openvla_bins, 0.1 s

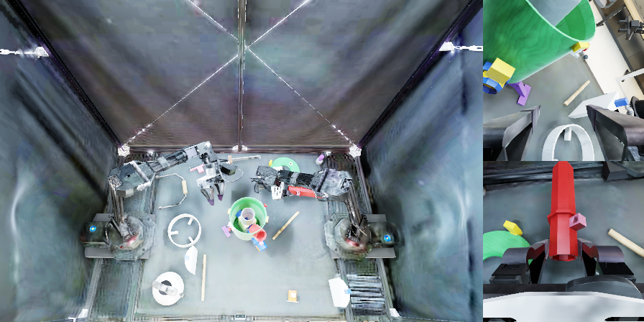R 229 134 1253, 67 39 63, -11 89 -43, 36. L -100 158 1088, 21 97 9, -49 18 -85, 49. Camera 1228, 1 -45 -89

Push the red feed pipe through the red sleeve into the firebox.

126 121 110 139 124 129 0 119 128 126 135 98 136 203
